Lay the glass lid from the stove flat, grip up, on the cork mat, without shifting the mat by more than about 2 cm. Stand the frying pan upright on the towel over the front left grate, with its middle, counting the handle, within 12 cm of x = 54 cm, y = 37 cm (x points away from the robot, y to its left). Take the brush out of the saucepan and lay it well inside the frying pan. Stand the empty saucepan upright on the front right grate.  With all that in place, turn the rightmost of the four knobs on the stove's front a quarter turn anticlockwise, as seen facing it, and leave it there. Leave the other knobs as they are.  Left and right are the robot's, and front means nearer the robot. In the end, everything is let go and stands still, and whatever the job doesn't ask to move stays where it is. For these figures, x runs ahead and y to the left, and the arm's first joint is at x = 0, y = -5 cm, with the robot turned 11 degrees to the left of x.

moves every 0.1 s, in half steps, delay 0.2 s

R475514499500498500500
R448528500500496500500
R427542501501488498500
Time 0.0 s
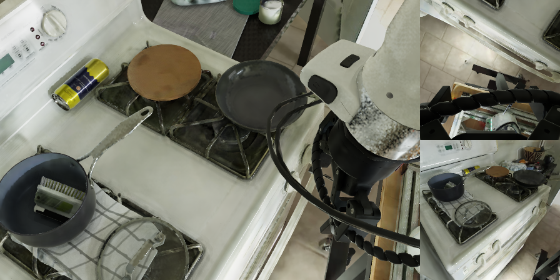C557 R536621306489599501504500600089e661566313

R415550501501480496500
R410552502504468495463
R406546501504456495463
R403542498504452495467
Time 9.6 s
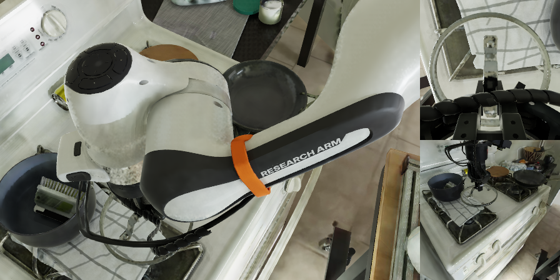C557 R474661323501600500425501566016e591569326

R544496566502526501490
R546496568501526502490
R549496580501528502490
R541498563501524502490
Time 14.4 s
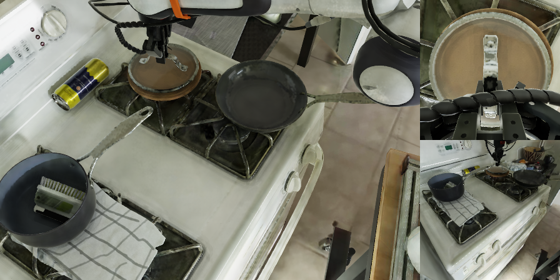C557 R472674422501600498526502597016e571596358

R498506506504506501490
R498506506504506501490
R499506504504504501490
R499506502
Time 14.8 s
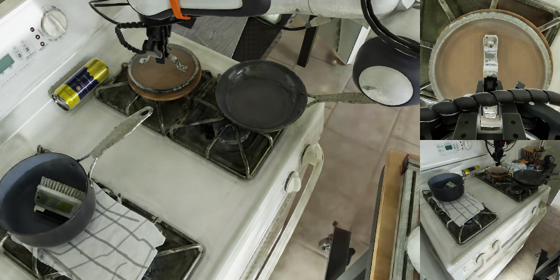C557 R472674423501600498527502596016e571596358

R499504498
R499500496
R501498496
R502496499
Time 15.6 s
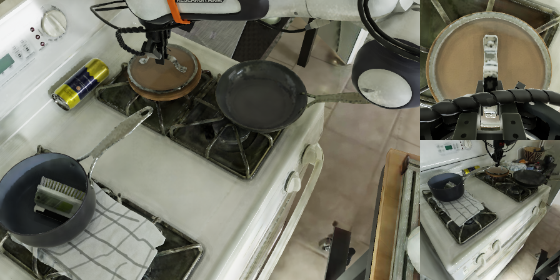C557 R472675423501600500528500596016e570596357

R502498499
R502498499
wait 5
R501500498500500500529
R501500498500500500529
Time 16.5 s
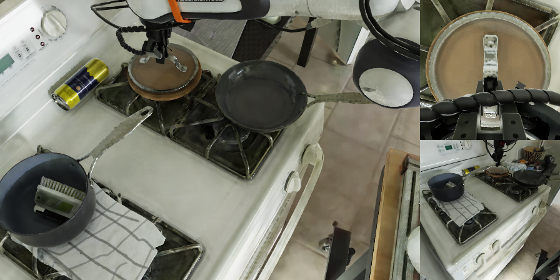C557 R472675423501600500528500596016e571596357

R500500500500500500528
R501504498500500500519
R501510498501500498509
R501512498
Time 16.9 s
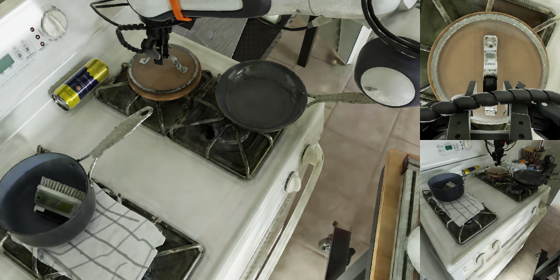C557 R472673423500600500528500596044e571595357

R498510499
R498506501
R495504503
R495502503
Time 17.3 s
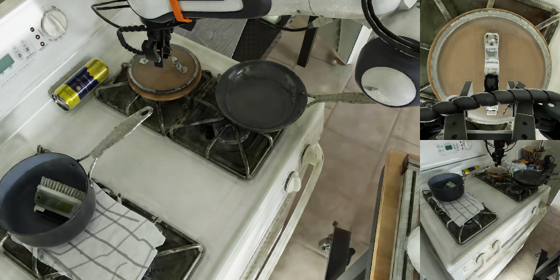C557 R472674422501600499528501596045e571595357

R495502505
R496502505
R499474504499504502500
R501444502497508503500
R530434498495514505500
R562434492490518506500
R572448487488516505500
R593466480484522506500
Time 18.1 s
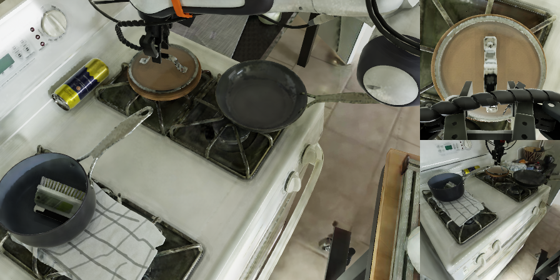C557 R472669424498600500532501595045e573592356

R602478474482530512500
R592488473483530510500
R602492470482530512500
R607492467484530512500
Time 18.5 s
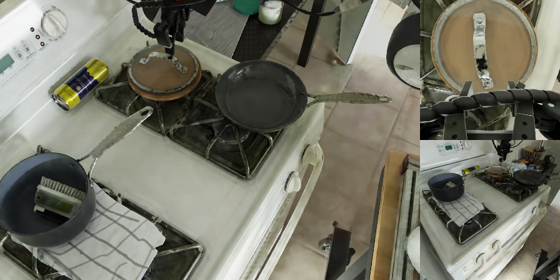C557 R483665423495600494542507591045e581584354

R611494466484530512500
R615494465484530512500
R618492464484530512500
R617492466484528512500
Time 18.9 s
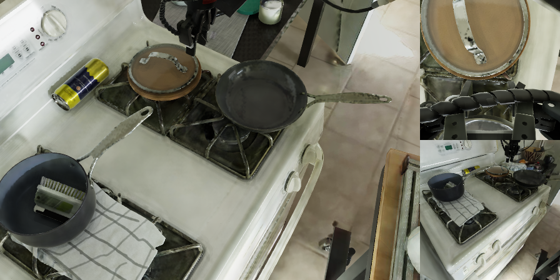C557 R494665422490599490551514585045e590576351

R615492465486528513500
R615492465486528515500
R611492466486528515500
R611492466486528515500
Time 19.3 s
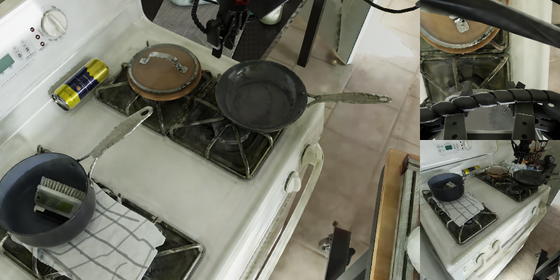C557 R509666419484598485561522576045e600568347

R610492468488528515500
R608492467488528515500
R608492467488528515500
R607492467485530517500
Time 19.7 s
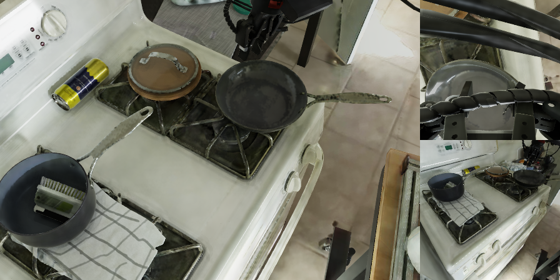C557 R526666417476595482571530564045e612563341

R600490469487530517500
R590490473487530517500
R580490474488526515500
R567490477489524516500
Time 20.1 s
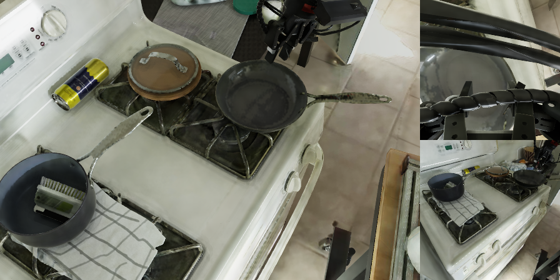C557 R540666414468593479577538551045e622560336

R549490480492520512500
R536496483495514511500
R525502484496508507500
R518506486498506508500
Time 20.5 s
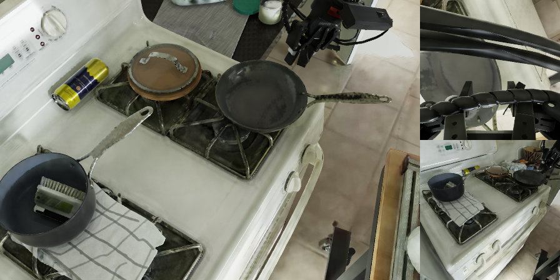C557 R549667412462590479580543542045e628559332

R515508490498504506500
R515506492498504506500
R515504492498502506500
R515504492500502508500
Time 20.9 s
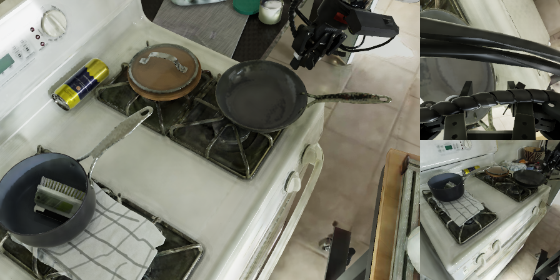C557 R551669410462590479581544539045e630559330

R512500495500502508500
R509496496500502508500
R507492498500500506500
R504490499500500506500
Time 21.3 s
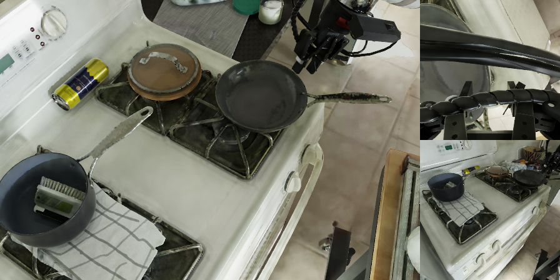C557 R552671410461590479581544538045e630559330

R502488499500500506500
R504490499500500506500
R504490499
R504494499
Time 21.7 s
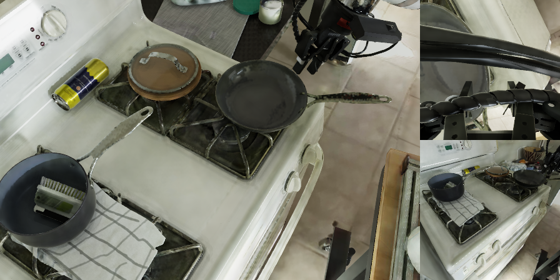C557 R553670410460589479581545538045e631559330

R501496498
hold
hold
hold
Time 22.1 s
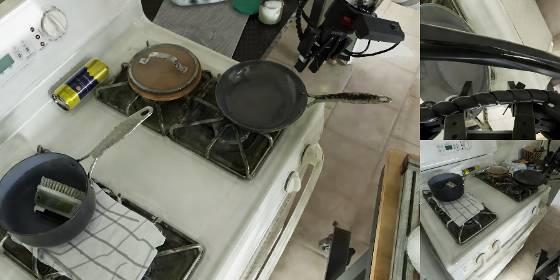C557 R553669410459589479580546538045e632559329

hold
R491518495
R484534491
R478546490
R473552493
R472550495
R473546499
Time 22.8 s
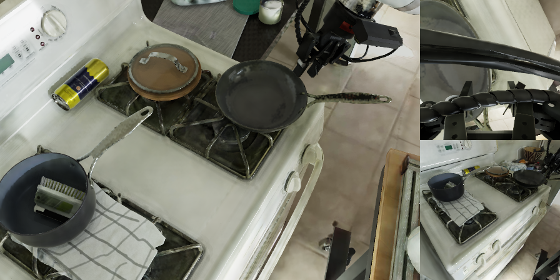C557 R552673407458588478579548538045e631559330

R481534503
R486522505
R490514506502500499460
R490508506502500499460
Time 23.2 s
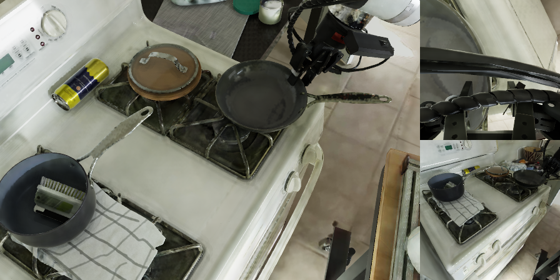C557 R550678406458588478580547538045e628559332

R490508506502500499460
R490508506502500499469
R491508504502500499478
R493506504501500498488
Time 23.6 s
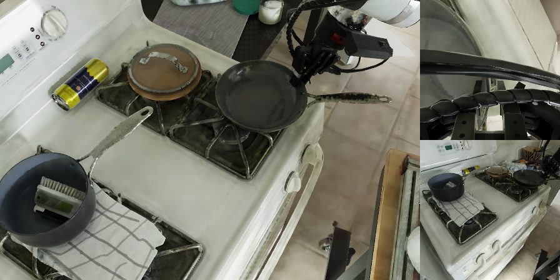C557 R549678407458588478580547538012e628559332

R499506504501500498495
R499506504501500498495
R499506504501500498495
R499506504
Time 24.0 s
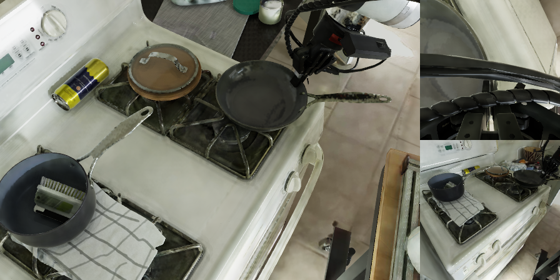C557 R549678407458588479579547539005e628559332

R499506504
R499506504
R499506504
R499490504
R499472504
R499450504
R499426504
R499428502
R501430498
R502440494
R505446491
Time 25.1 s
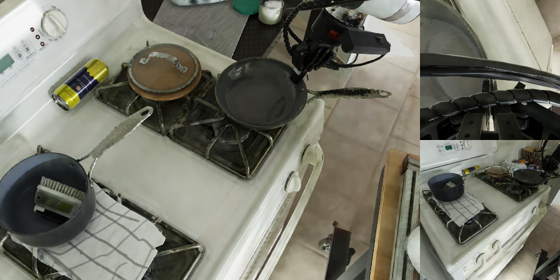C557 R548676408460590480580544540005e628559332

R505450491
R505450491
R504454493
R506466493
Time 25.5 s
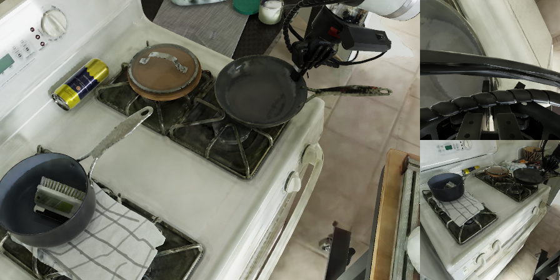C557 R548673408460589480580545540005e629559331

R505482495
R505498497
R502508499
R500514500
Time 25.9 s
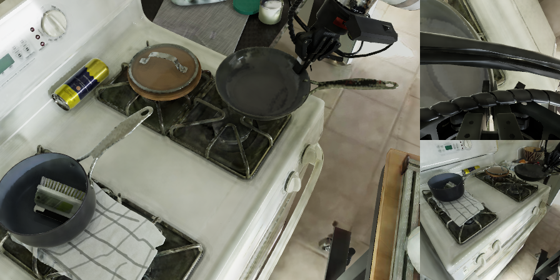C557 R549667407458588479580547539005e632559328

R500514500
R499512502
R499510502
R497506503
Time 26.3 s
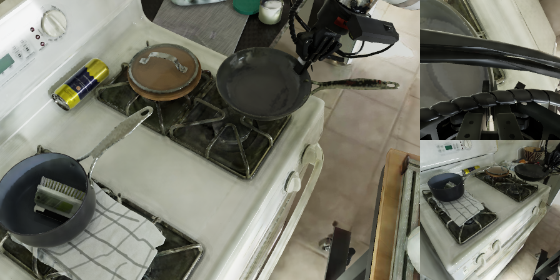C557 R549668407459589479580546538005e632559328

R497502503
R497500503
R496498505
R496498505
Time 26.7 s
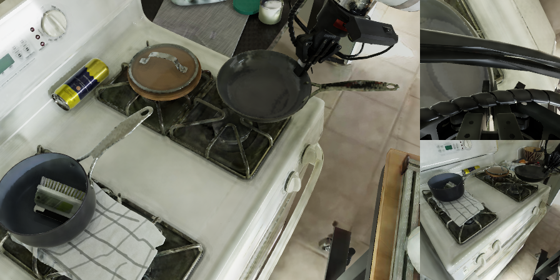C557 R549669407459589478580546538005e632559329

R497498503
R498498501
hold
hold
hold
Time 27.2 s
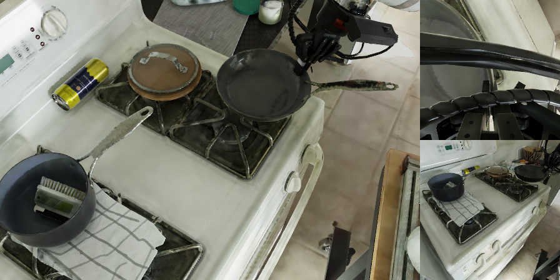C557 R549669407459589479580546538005e631559329

R478486482
R460474464
R441474444500488500495
R430478429499480502495
R439484436498480501495
R441490436496478499495
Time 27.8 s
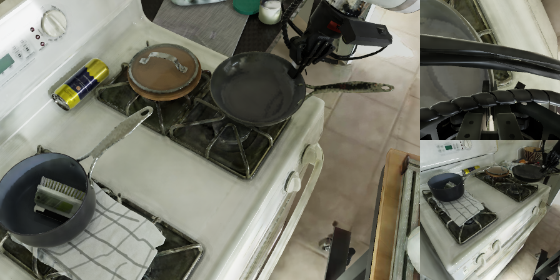C557 R544668403460589478578546543005e631559328

R440492438496476501495
R436494433496472501495
R448498448496476501495
R444500447494476498495
